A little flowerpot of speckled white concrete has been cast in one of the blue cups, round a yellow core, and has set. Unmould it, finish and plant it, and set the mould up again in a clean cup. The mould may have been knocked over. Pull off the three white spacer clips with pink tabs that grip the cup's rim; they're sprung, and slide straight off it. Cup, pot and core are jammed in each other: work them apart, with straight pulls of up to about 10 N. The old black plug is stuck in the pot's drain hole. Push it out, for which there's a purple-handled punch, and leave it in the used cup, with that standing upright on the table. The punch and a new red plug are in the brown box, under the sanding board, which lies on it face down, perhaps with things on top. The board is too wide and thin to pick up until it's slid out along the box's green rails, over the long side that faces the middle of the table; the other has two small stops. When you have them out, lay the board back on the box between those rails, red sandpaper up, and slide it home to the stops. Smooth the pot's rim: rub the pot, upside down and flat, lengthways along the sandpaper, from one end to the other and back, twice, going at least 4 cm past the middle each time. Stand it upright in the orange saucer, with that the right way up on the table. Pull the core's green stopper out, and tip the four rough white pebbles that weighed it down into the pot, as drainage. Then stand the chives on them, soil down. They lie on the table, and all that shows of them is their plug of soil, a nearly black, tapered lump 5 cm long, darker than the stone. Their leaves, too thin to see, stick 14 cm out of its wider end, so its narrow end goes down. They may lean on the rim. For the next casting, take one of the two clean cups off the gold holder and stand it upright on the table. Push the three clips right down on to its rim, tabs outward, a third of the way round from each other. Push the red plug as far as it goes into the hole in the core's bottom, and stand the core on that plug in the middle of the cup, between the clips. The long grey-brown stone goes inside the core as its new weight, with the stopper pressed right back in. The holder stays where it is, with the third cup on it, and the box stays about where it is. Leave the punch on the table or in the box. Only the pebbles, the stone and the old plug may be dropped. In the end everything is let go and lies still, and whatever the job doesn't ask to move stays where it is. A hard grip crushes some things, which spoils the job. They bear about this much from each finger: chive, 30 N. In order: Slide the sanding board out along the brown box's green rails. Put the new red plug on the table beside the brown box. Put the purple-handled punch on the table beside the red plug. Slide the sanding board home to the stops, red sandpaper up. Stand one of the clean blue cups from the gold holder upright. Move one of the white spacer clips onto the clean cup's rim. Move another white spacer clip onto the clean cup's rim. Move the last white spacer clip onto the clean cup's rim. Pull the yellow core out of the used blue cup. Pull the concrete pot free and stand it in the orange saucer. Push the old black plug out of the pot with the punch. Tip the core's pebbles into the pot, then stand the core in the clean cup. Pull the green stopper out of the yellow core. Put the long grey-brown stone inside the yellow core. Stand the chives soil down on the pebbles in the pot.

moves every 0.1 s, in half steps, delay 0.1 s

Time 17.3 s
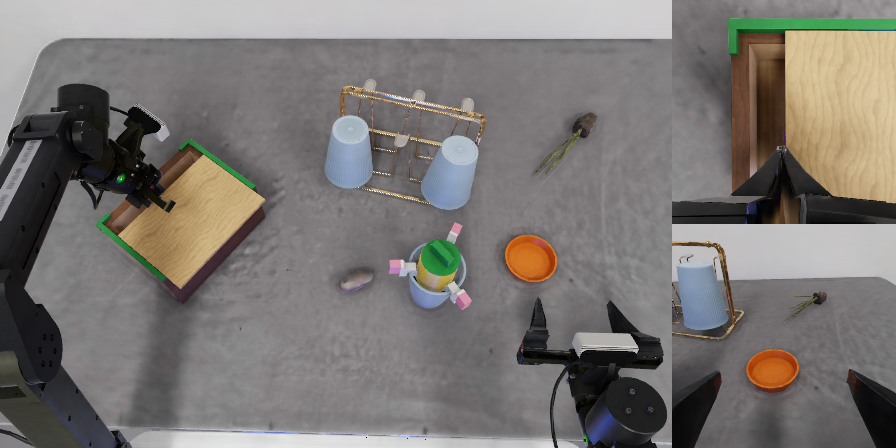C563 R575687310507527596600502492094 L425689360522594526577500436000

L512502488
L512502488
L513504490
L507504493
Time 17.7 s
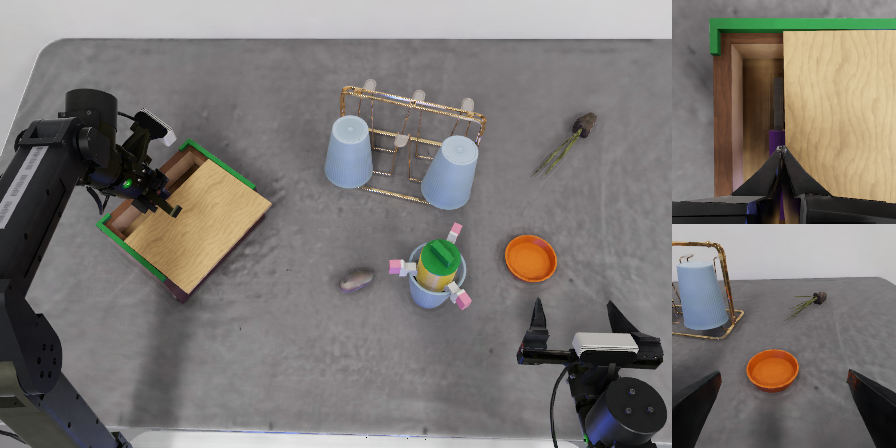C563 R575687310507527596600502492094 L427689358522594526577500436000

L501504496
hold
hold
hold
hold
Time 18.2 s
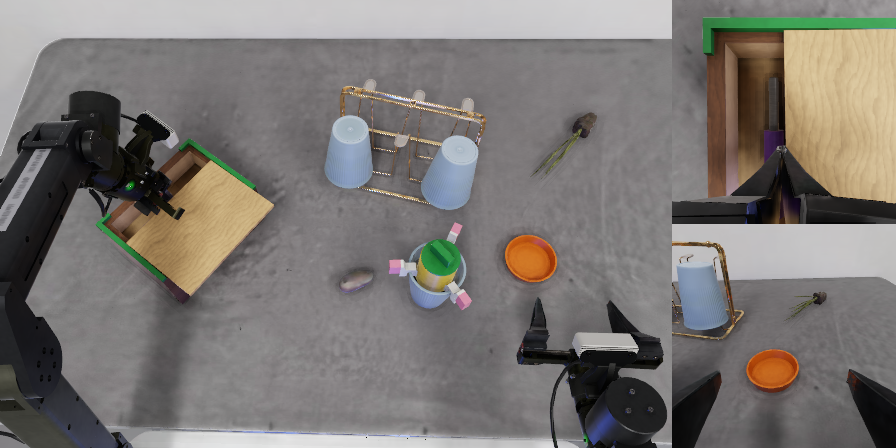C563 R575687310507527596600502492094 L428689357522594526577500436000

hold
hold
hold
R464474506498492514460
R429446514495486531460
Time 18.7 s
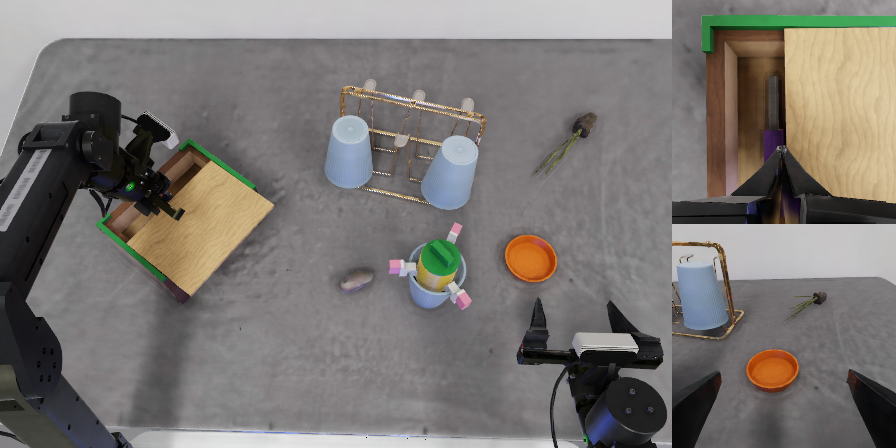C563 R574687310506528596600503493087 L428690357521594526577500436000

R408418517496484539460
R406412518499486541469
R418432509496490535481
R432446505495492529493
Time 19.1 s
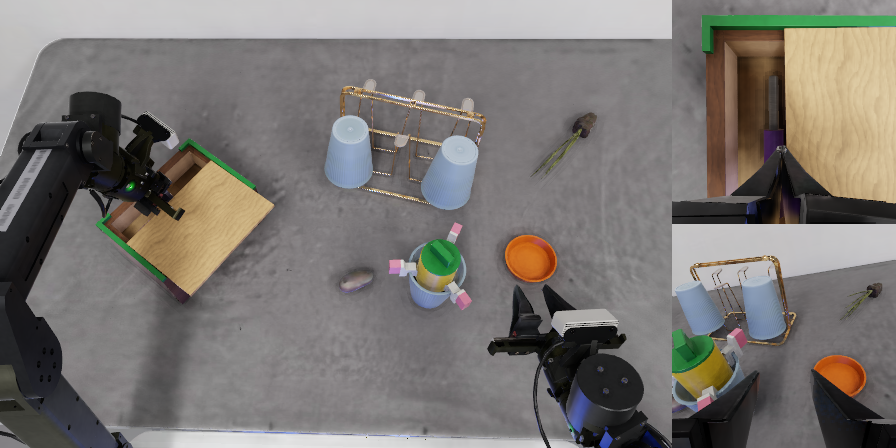C563 R556676313487533594597523506034 L428690357521594526577500436000

R438452502496492525500
R458464501497496517500
R455466497496494515500
R444462493495492517500
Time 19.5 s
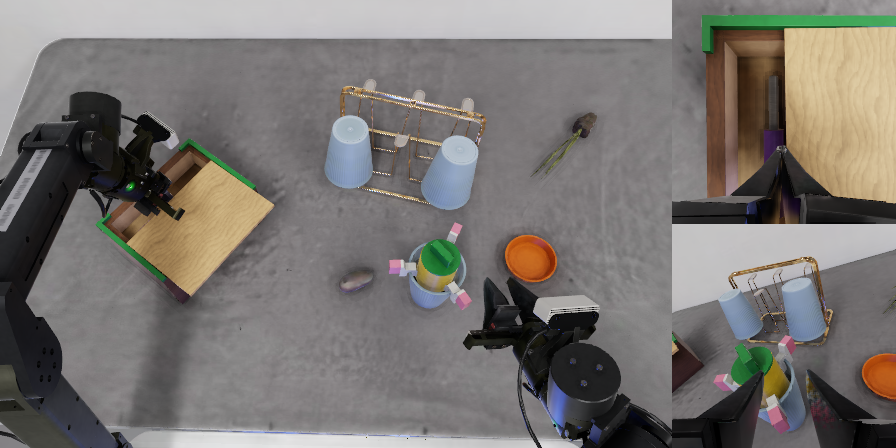C563 R543669313475534591592537511031 L428690357521594526577500436000

R433458489495488519500
R456468493496494515500
R456470491494494515500
R445468485493490517500
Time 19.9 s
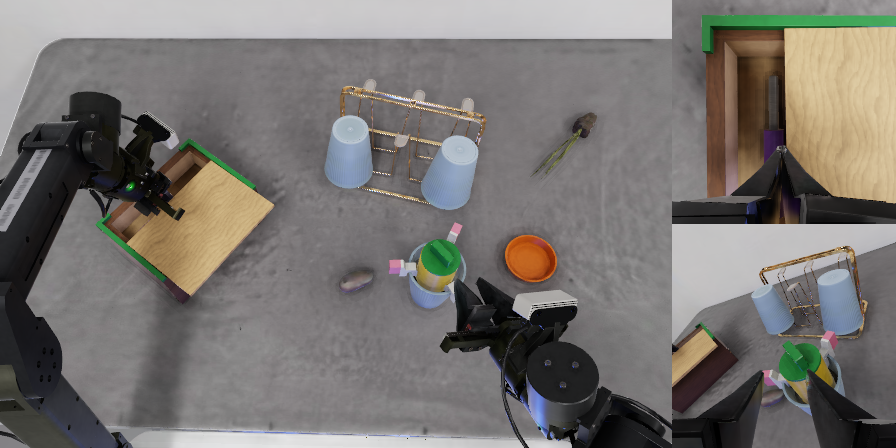C563 R533665311466534588588545516031 L428690357521594526577500436000

R434464481493488519500
R453472487494492513500
R452474492495494517500
R440472492493492521500
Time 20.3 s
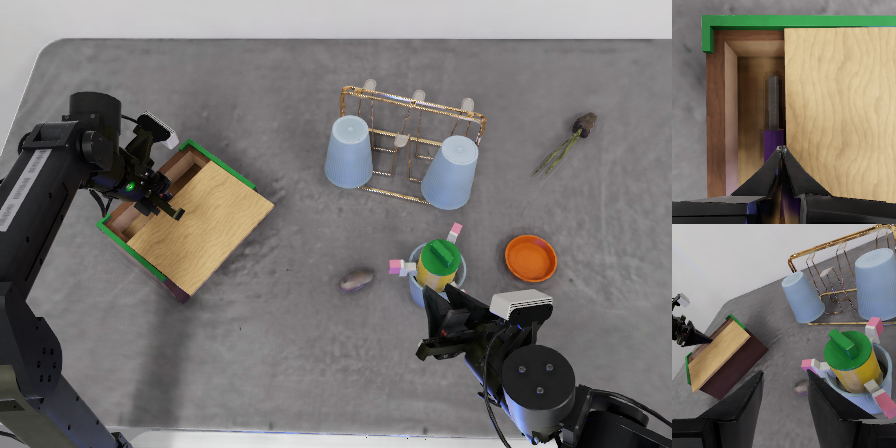C563 R522661307456535583582553521031 L428690357521594526577500436000

R425468490490488526500
R451472496495492519500
R450478502493494521500
R434482507492494526500
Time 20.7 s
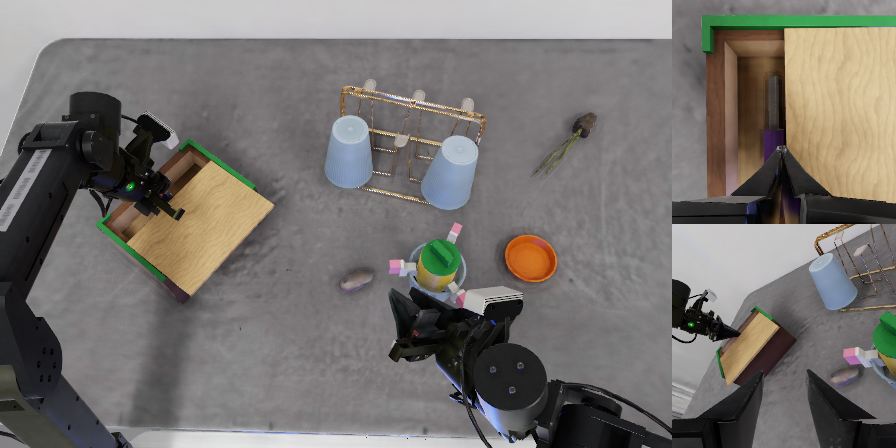C563 R511659306448534578574563522031 L428690357521594526577500436000

R422480507491492530500
R423482515491494532500
R422486521491494534500
R423490523491494534500
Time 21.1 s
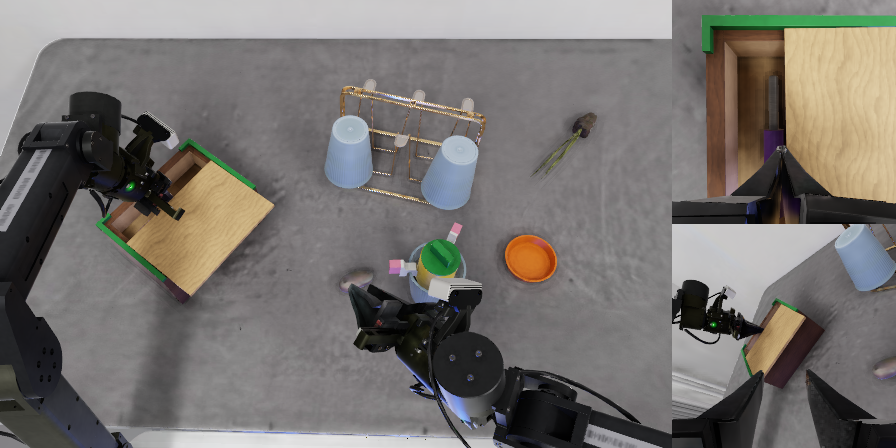C563 R496660308439531573561577519031 L428690357521594526577500436000

R425496527491496534500
R428500530491498534500
R428506532491498534500
R455494522496498523500
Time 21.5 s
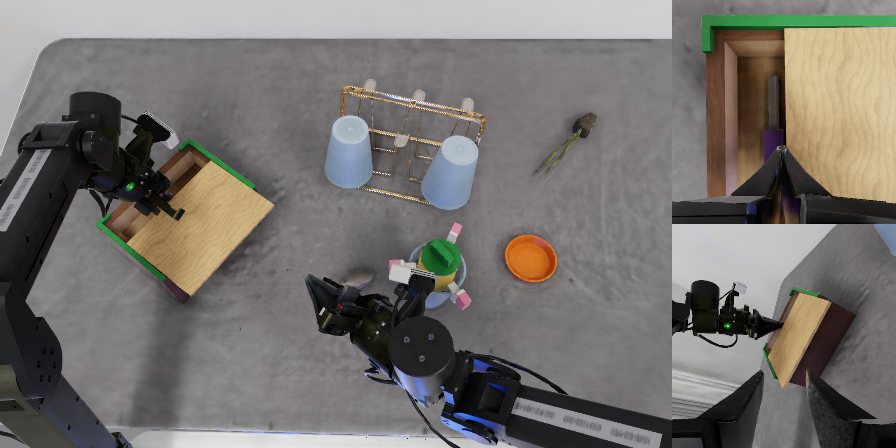C563 R485664312433525570548586515031 L428690357521594526577500436000

R459502523496498523500
R450516531494498527500
R441532534491496530500
R461510523496498523500
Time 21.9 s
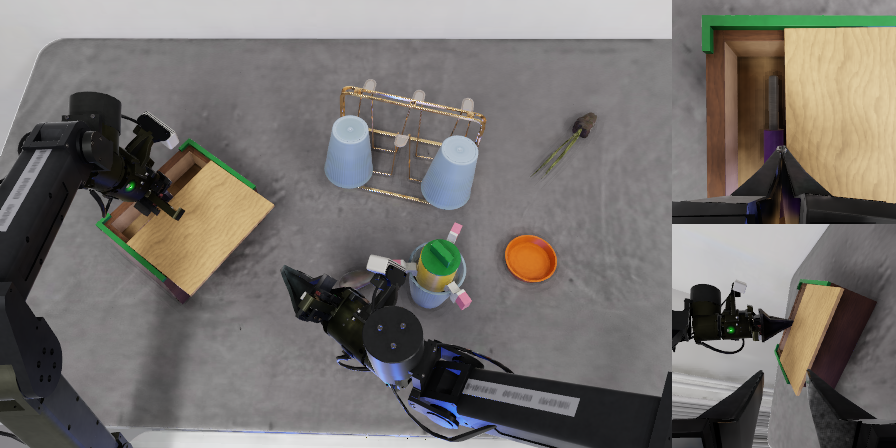C563 R475670318429519568534593510031 L428690357521594526577500436000

R465512522496498523500
R460530527494498527500
R456550530490498528500
R469524521495498521500
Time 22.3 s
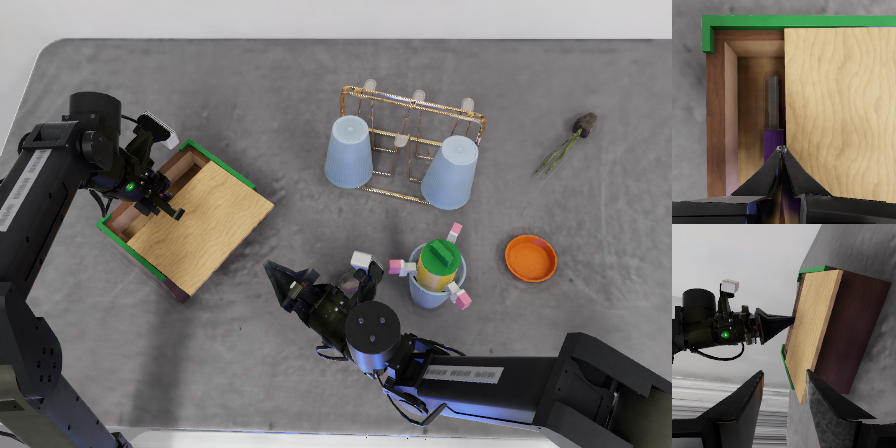C563 R469677322427513567523597506031 L428690357521594526577500436000

R475520520497498521500
R475530520497498521500
R477544518495498517500
R478532516495498517500
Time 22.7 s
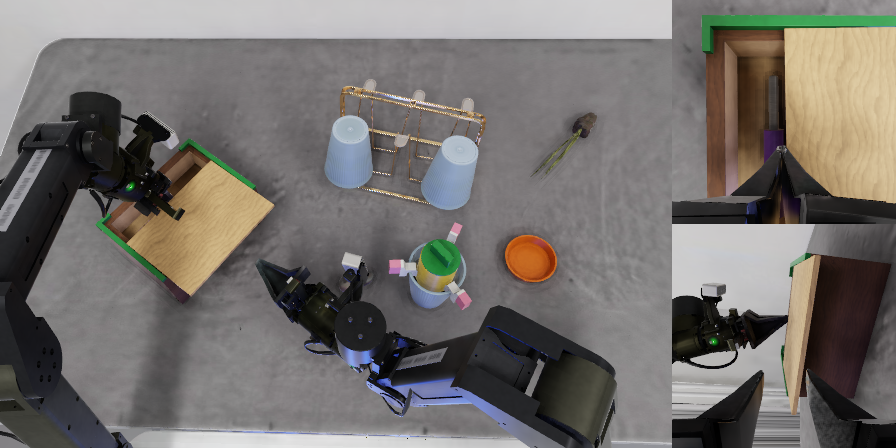C563 R465684325425507566511599502031 L428690357521594526577500436000

R486512512498498512500
R486508512499498508500
R482508515501498506500
R482514513
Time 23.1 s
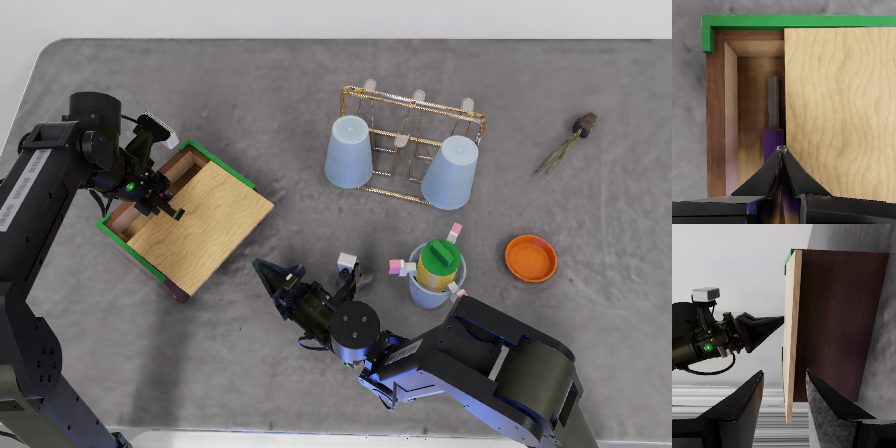C563 R462688328425503566504600500031 L428690357521594526577500436000

R486512511498498502500
R486510511
R486510511499500504500
R486514511
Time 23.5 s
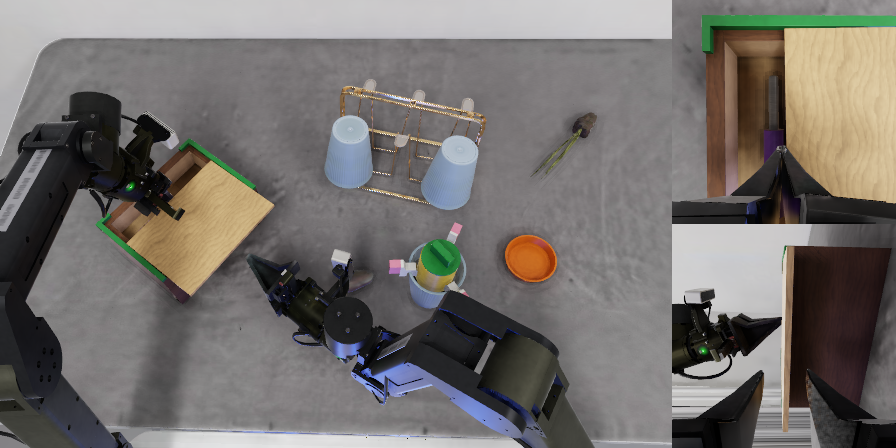C563 R460689330424502565502600499031 L428690357521594526577500436000

R487512510
R493508507
R497504505
R496504503
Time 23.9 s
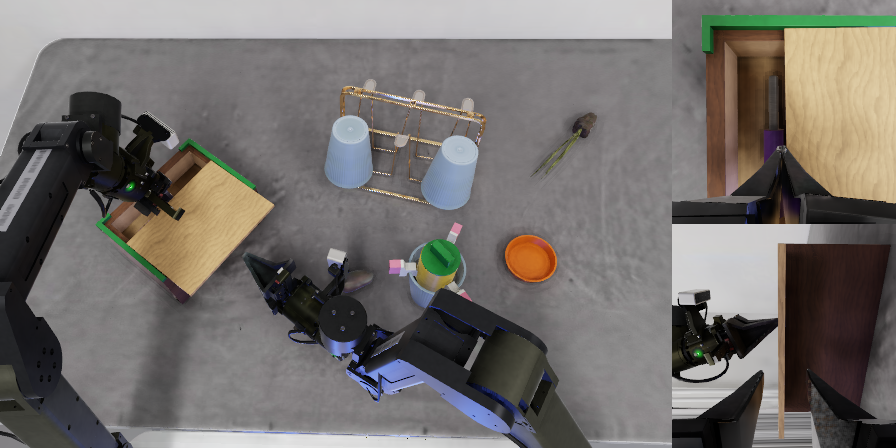C563 R459690331424502565501600499031 L428690357521594526577500436000

R496504503
R496504503
R498504502
hold
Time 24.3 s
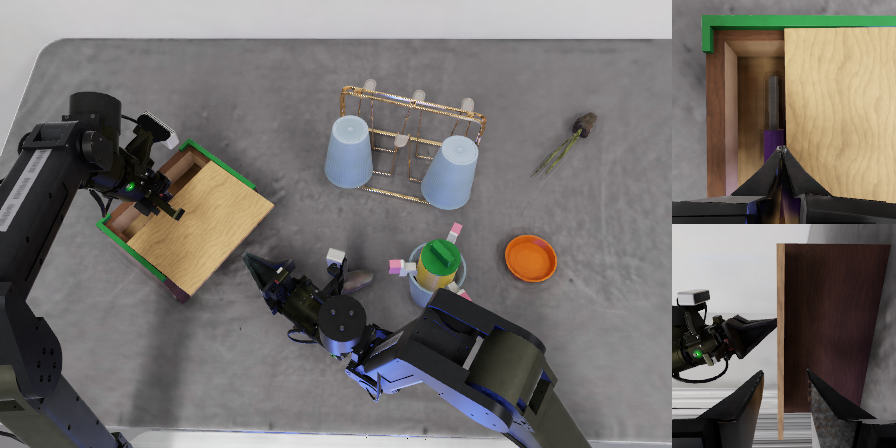C563 R458691331424502565501600499031 L428690357521594526577500436000

hold
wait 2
R486498511500498502500
R473494521500496502500
R478498516
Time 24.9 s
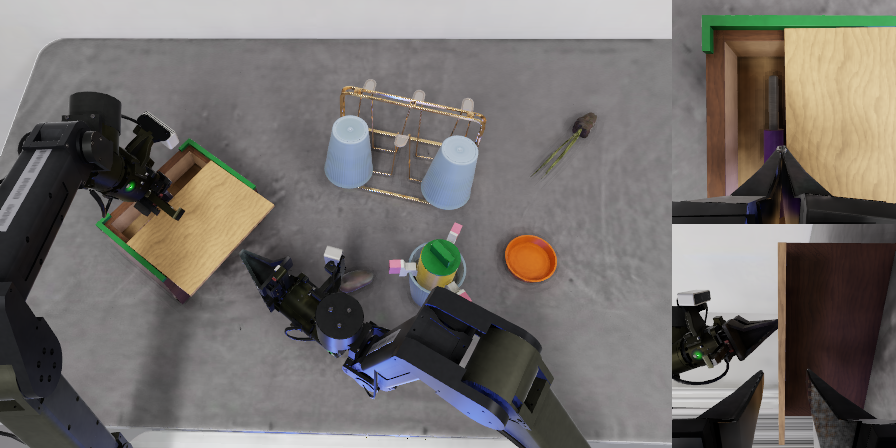C563 R456689333424500565500600500031 L428690357521594526577500436000

R482504513
R482506513
R482506515
R487506510
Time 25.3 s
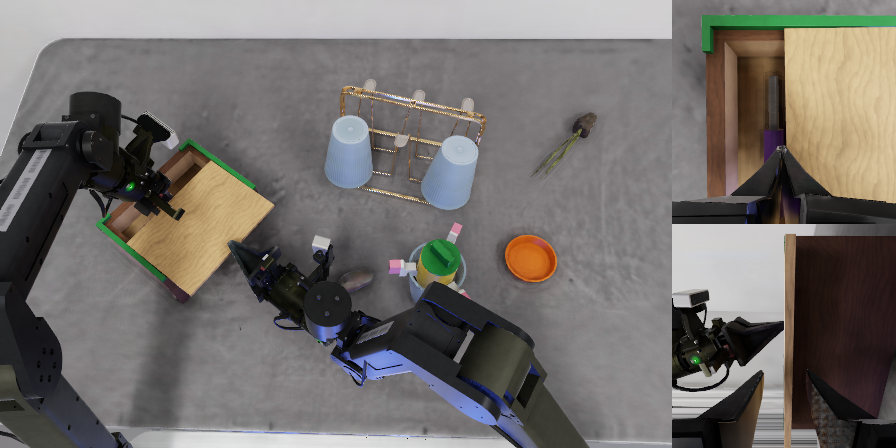C563 R453689336423500564500600500031 L428690357521594526577500436000

R489506508
R489506508
R489506510
R489506510
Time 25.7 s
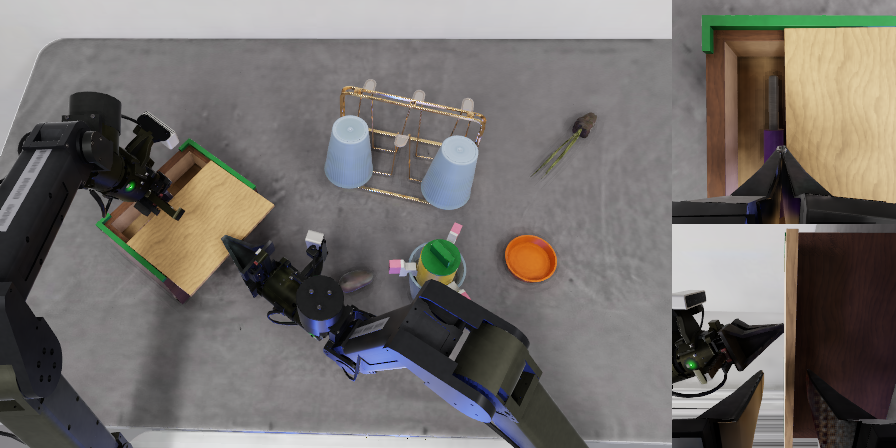C563 R450689338423500564500600500031 L428690357521594526577500436000

R487506510
R491506506
R496508501
R500508500
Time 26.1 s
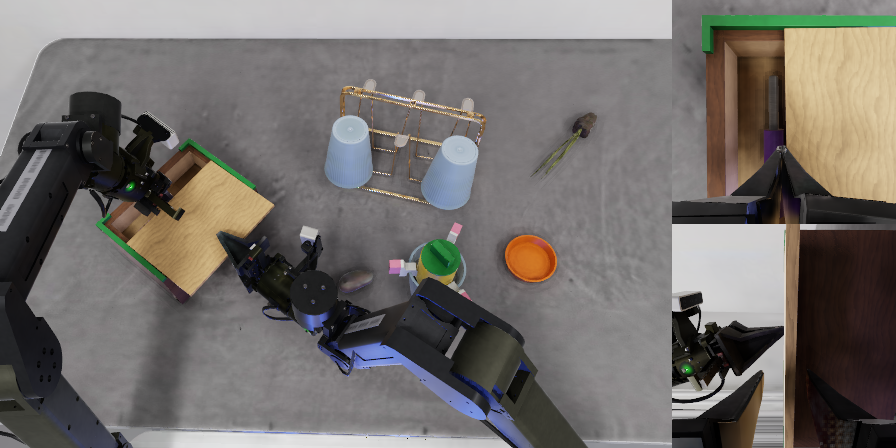C563 R449689339423500564500600500031 L428690357521594526577500436000

R500506500
R498504500
R498504500
R500504500
hold
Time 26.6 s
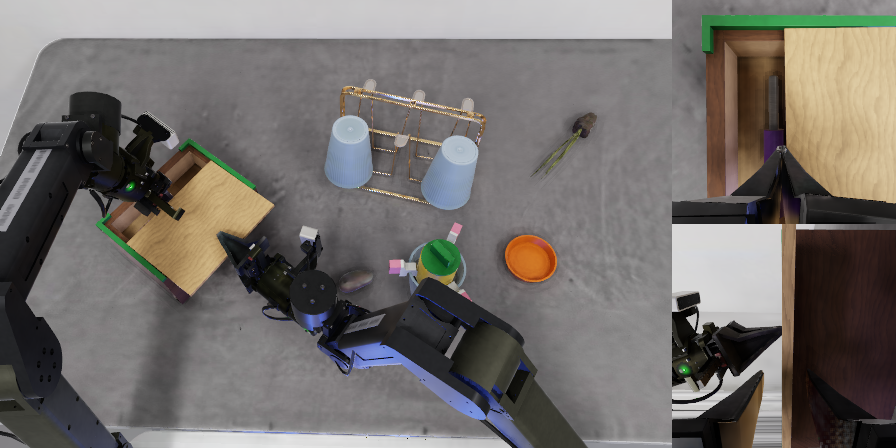C563 R449689339423501564500600499031 L428690357521594526577500436000

hold
hold
R500502500502500500470
R500502500502500500470
R500498500500500500484
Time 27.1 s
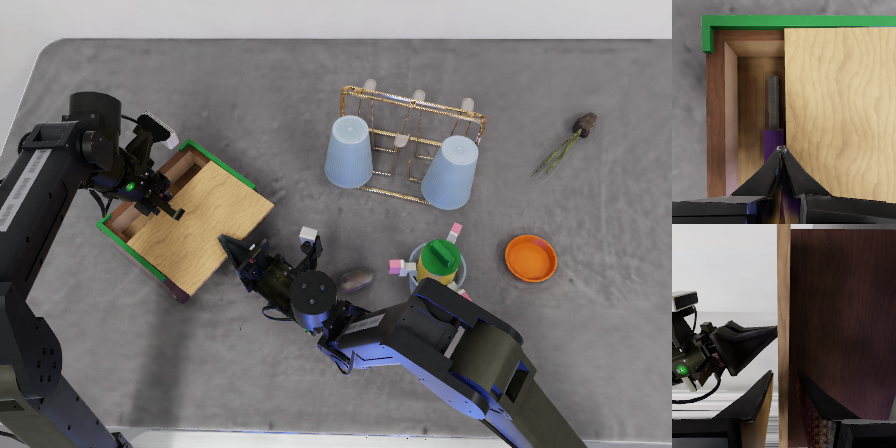C563 R449690339423500564500600500006 L428689357521594526577500436000

R500502500500500500495
R500502500500500498495
R500500500500500500495
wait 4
L500470500500500498536
L500440500500500498536
L504434499498502498526
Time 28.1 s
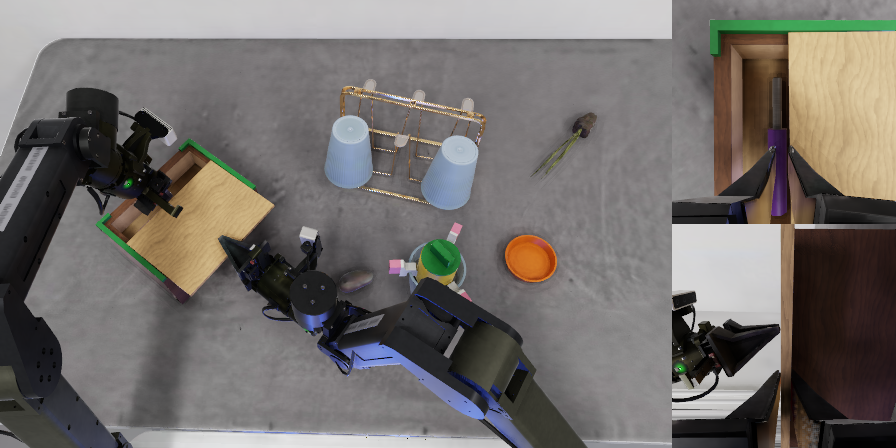C563 R449690339423500564500600500006 L427686358521594527577501436019

R514494488 L488446478496506503507
R529486477 L473454458493510505500
R534480472 L465456449491510508500
R541472465 L463456449493512507500
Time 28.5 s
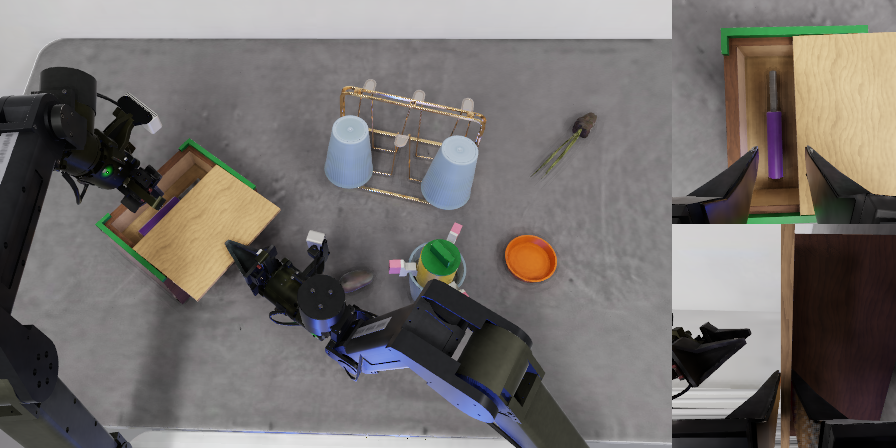C563 R453689336423502564502600499006 L424674352521595523574500433035

R550466457 L463462447493514507500
R553458453 L459464448493514507500
R534460470505500505495 L474478468497510505500
R532454472507500505495 L489492486498506502500
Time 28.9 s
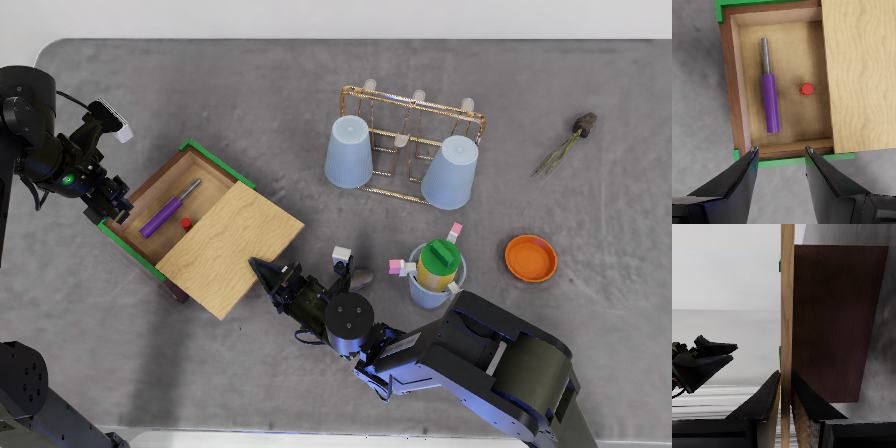C563 R461687329423505564504600497006 L418668344520596518570499429035

R544452462509502503495
R546452460510502500495
R530458475518504489495
R520466487525508478495
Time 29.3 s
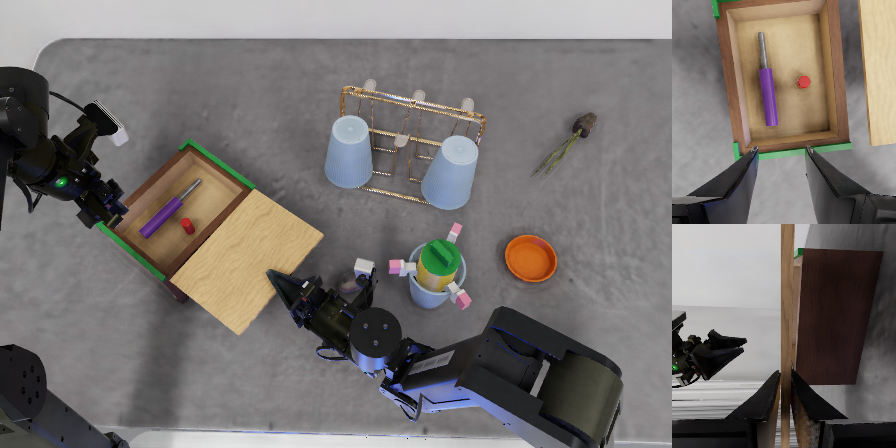C563 R470682321424506564508600501006 L418667343519597518569499427035

R514474489527508469495
R513478490527508467495
R513478492527506467495
R513478494527506467495
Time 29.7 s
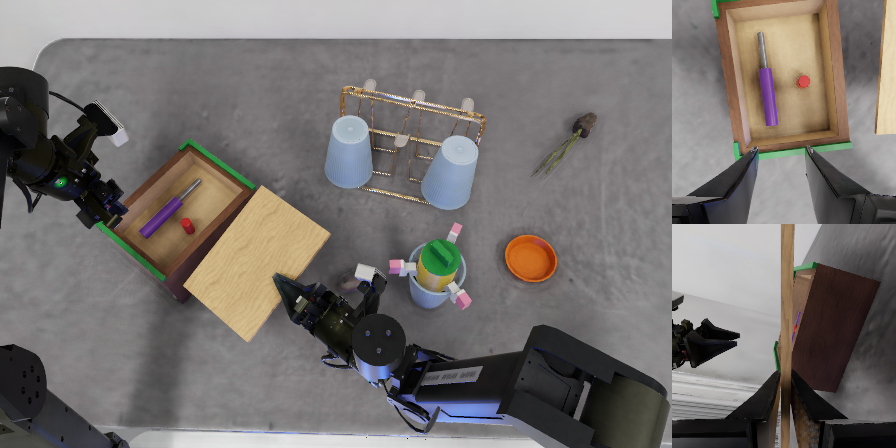C563 R472680319428513568530594514006 L418667343519597518569499427035

R515478493527506465495
R515478491527506465495
R515476491525504465495
R517476491525504465495
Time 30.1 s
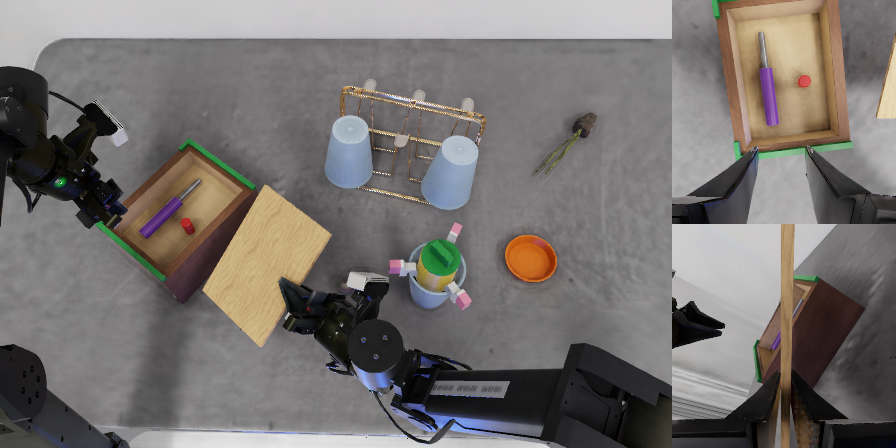C563 R475679317433521571552581526006 L417667343519597518569500427035

R517474491525502465495
R517472491525502465495
R515472491525502467495
R515472491525502467495
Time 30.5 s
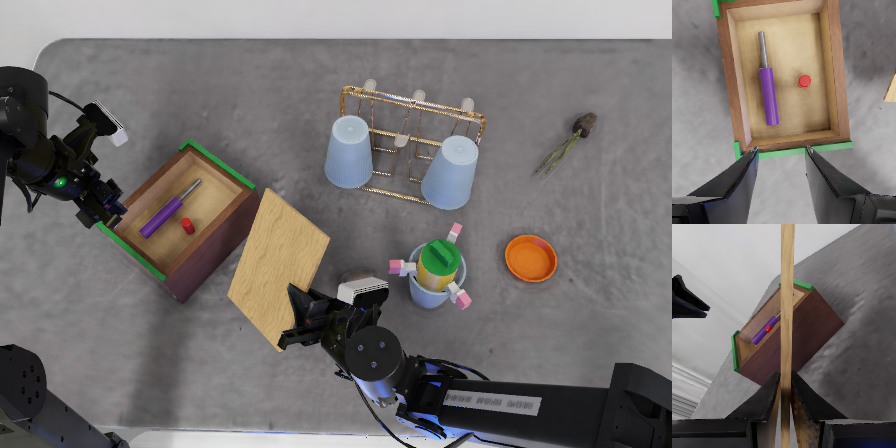C563 R478678315438527573568565534006 L417667343519597518569500427035

R515472491525500465495
R515470491525500465495
R515470493525500465495
R515472493525500467495
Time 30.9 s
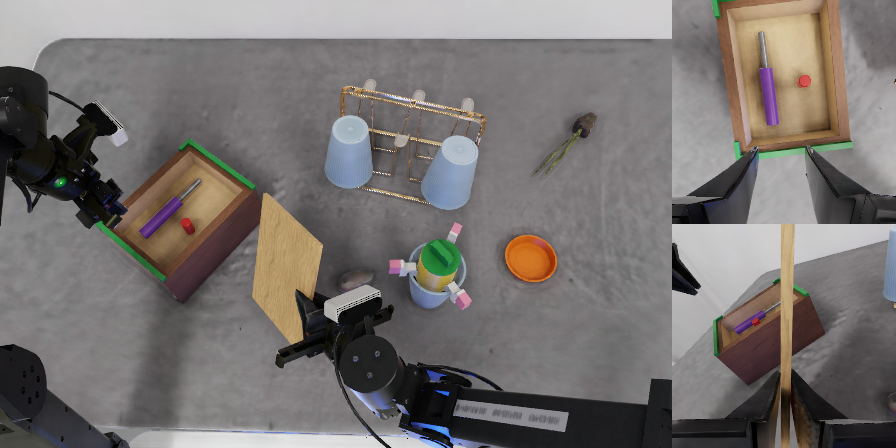C563 R480676312443532576581541543006 L417667343519597518569500427035

R513472494523500470495
R511472494520500472495
R510472498515500481495
R510472498515500481495
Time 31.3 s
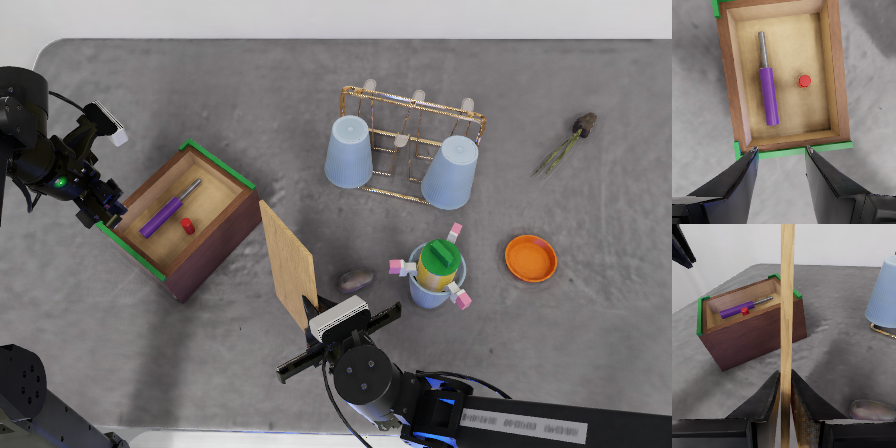C563 R483675311449535578586517549006 L417667343519597518569500427035

R510472498517500479495
R510470496517500481495
R506474501511500492495
R501474504506502501495
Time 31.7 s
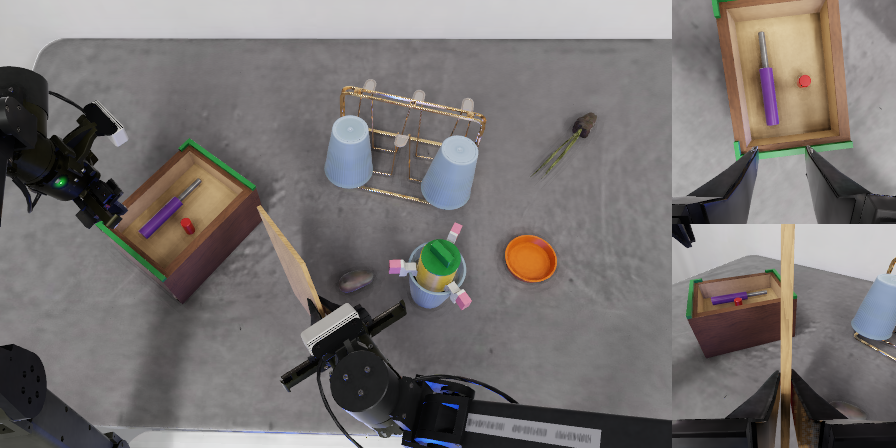C563 R485674309453538580586500551006 L417667343519597518569500427035

R499474504505502507495
R499474504505502507495
R499476504506504509495
R499476504504504510495
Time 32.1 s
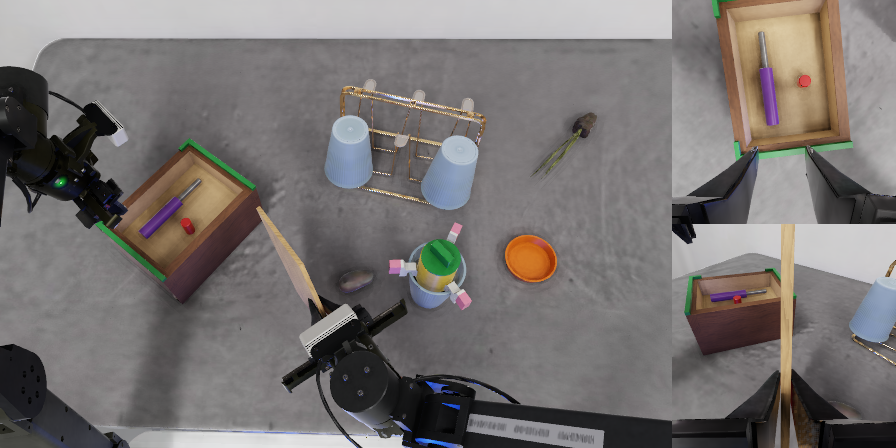C563 R485674309453538580586498551006 L417667343519597518569500427035

R498480502503502508495
R498488500
R498492500
R498496500
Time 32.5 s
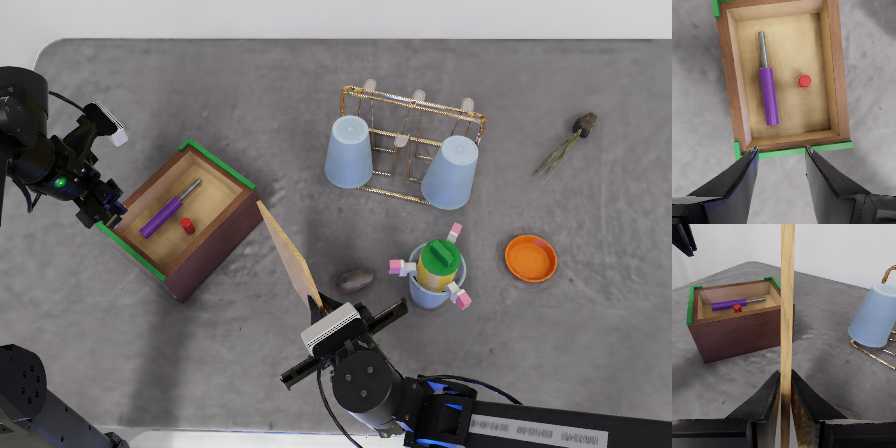C563 R485672310453535581586499551006 L417667343519597518569500427035

hold
hold
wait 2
R510510521501504506495 L521520505495510505500
R521518541502508514495 L540540512492518512500
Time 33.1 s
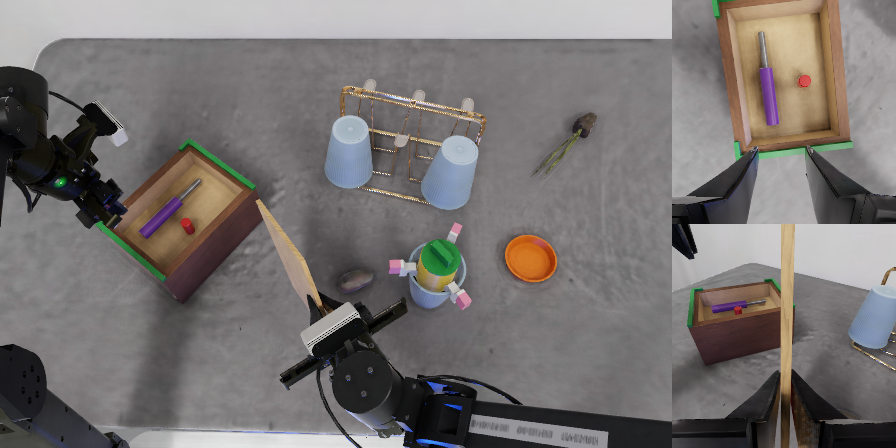C563 R485671311453533582587501550006 L418668344518597516568500426035

R523524543502508514495 L547544513492520512500
R518520536502504512495 L543538513494520511500
R511516531502502512495 L537532514494520511500
R510516527502502510495 L535526513494518511500
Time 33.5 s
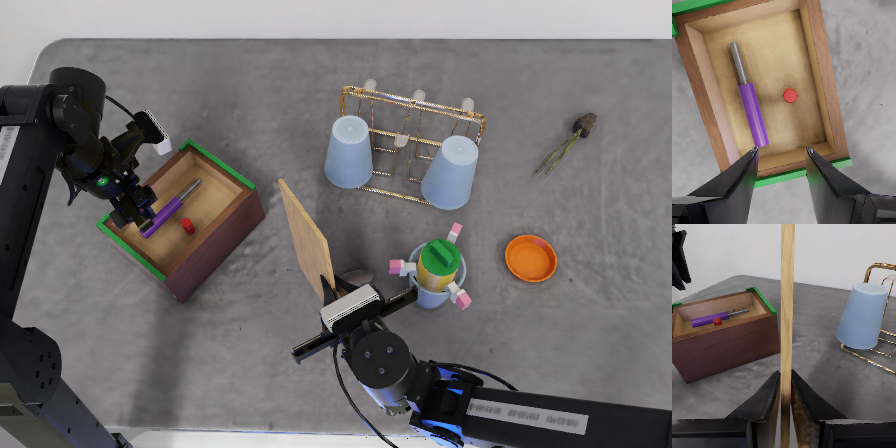C563 R490675319455528585589508544006 L427676346513599508556499417035

R509514519501502506495 L526518510495514509500
R503508508 L517518505497508507500
R500506500 L511520502499506504500
R500508498 L508518501
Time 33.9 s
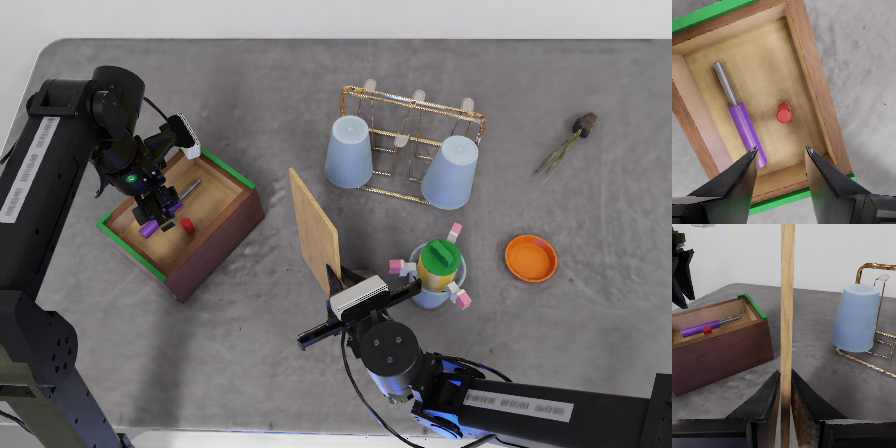C563 R491675322456526586590510543006 L431679347509599505551500414035

R500508498 L509518503500504502500
R500508498 L509516503
R500508498 L509516505498504502500
R500504500 L509518505
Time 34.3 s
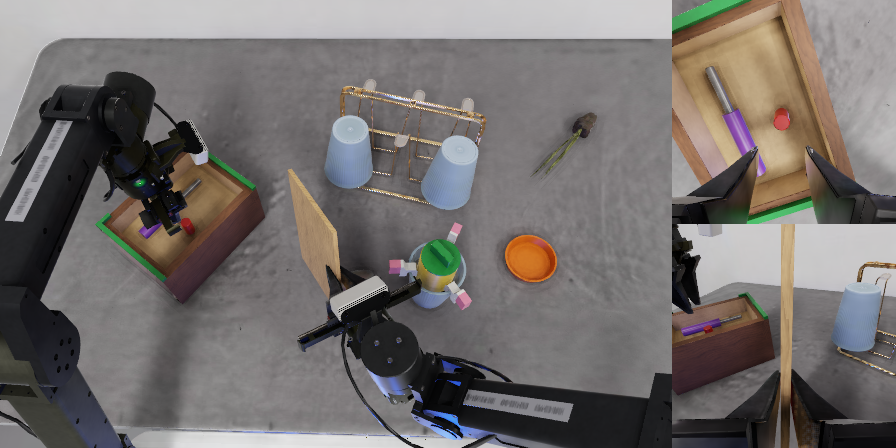C563 R491676321455526586589510544006 L432682347508600504549500413035

L507514503
L504506501
hold
hold
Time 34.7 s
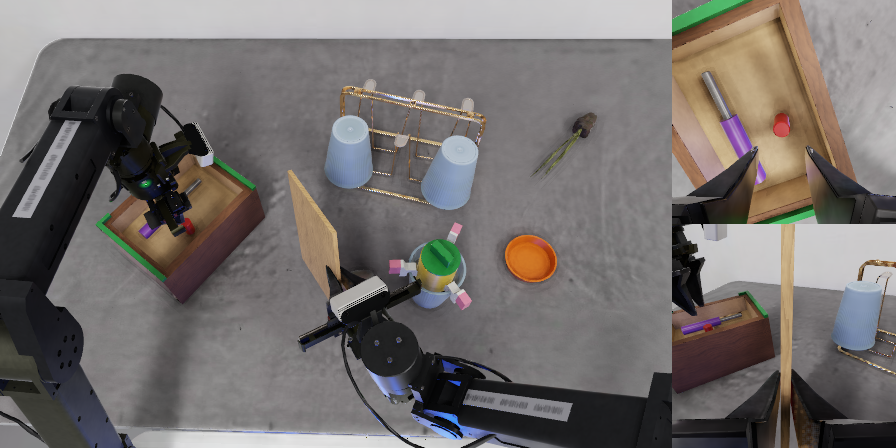C563 R491676321455527585589510544006 L433684348507600504548500412035

hold
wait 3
L500516500
L502532502
L503534504
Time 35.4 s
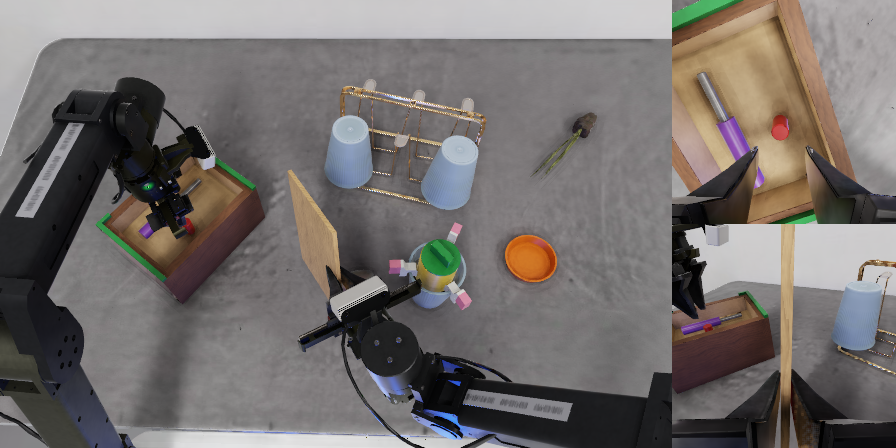C563 R491676321455527585589510544006 L433686347507600503548499412035

L503530506
L503524506
L501514504
L501512504
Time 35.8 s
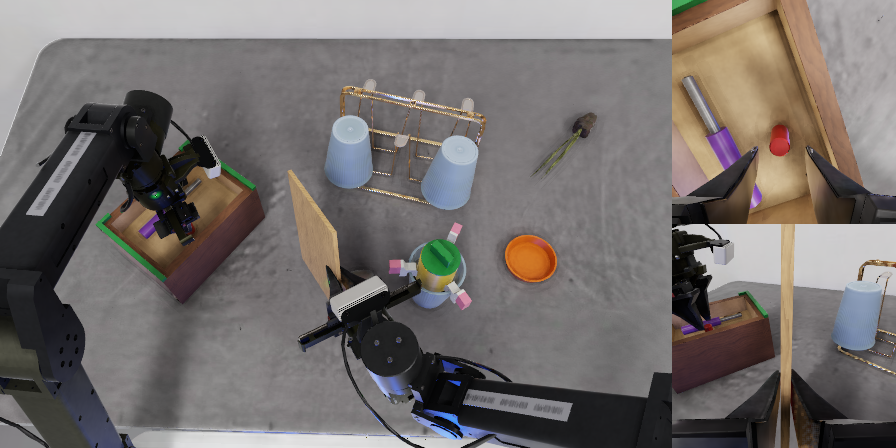C563 R491676321455527585589510544006 L434692348507600504548500412035

L500512502
L500514502
L502516502
L502516502
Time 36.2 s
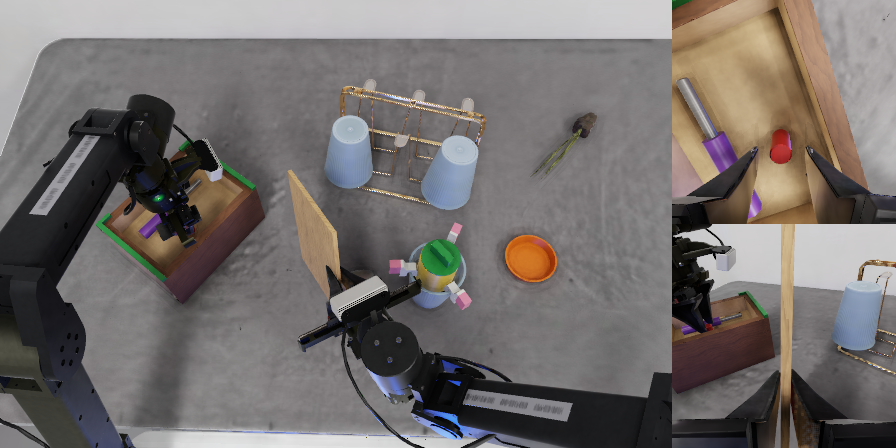C563 R491676321455527585589510544006 L434694348507600504548500412035

L502512502
L500504502
hold
hold
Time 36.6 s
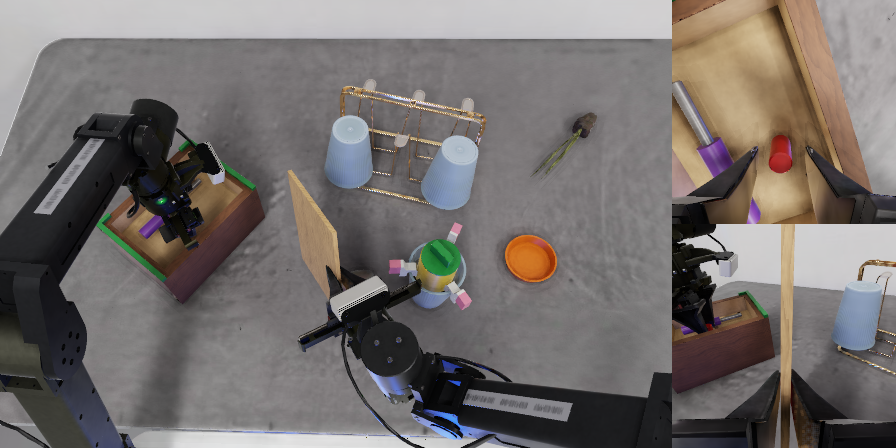C563 R491676321455527585589510544006 L434696348507600504548500412035

hold
L500500500500502500465
L500500500500502500465
L500500500500502500480
L500500500500500500486
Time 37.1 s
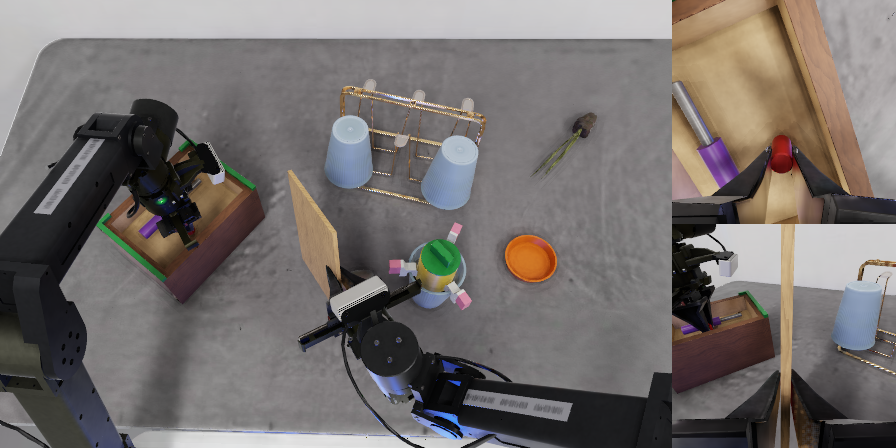C563 R491676321455527585589510544006 L434696348507600504548500412015

L500500500500500500486
L500500500500500500486
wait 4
L500464500
L500430500
L503408493500502500490
L505406481496504501490
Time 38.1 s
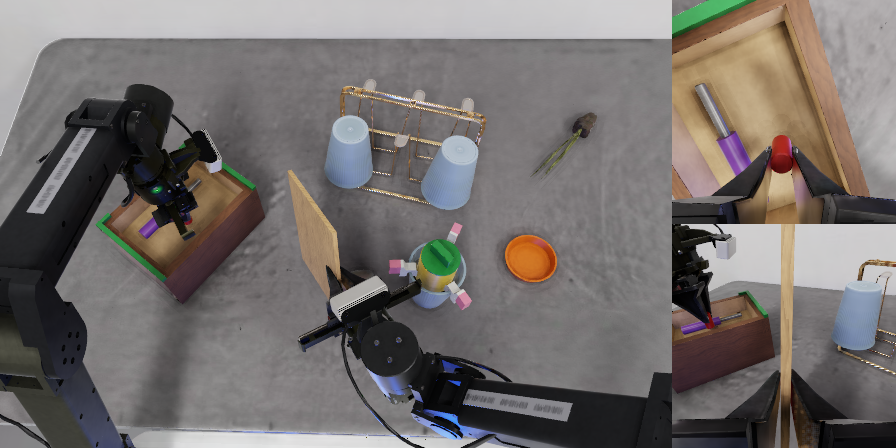C563 R491676321455527585589510544006 L434686350508600506548501412015

L519428458496514501490
L531452440496522501490
L534466438498524500490
L534484438500526500490
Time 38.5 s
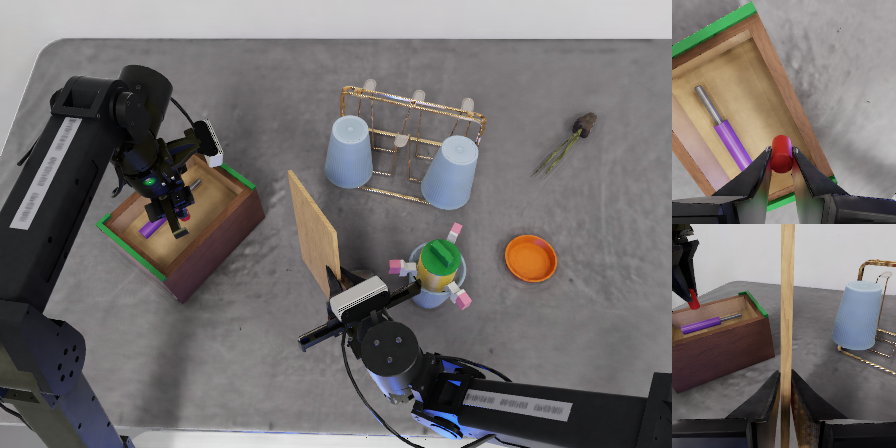C563 R491676321455527585589510544006 L439675343508600504539500408015

L534500434500528500490
L533506440500526500490
L531522454502524500490
L532540460502522500490
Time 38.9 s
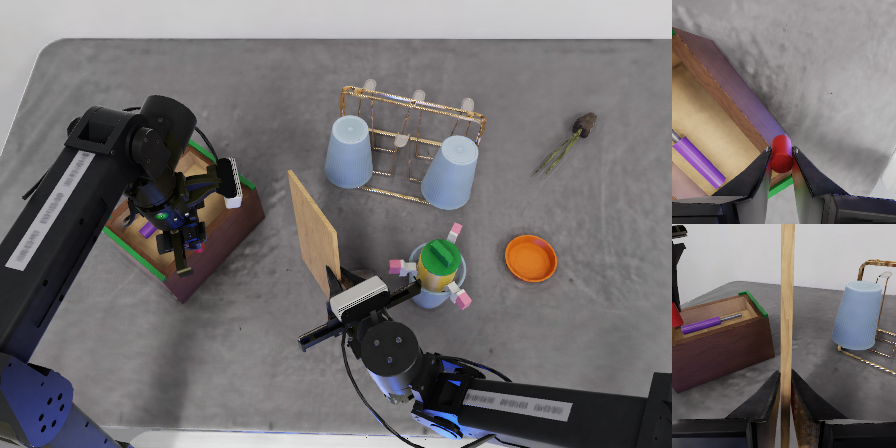C563 R491676321455527585589510544006 L445676330508600501523499403015

L532546462502520500490
L531548466504518497490
L529552469506518497490
L528554471506518497490
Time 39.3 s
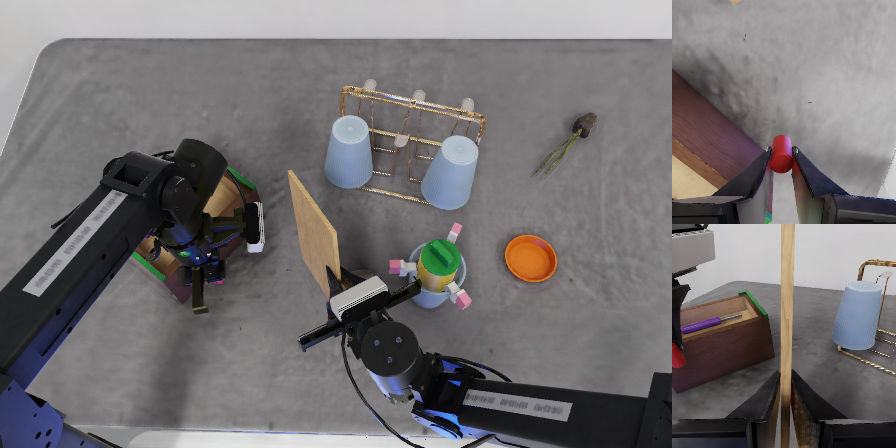C563 R491676321455527585589510544006 L451688321507600498508498400015

L524556476504516497490
L519558479504512497490
L515550481504510497490
L511542492506506497490
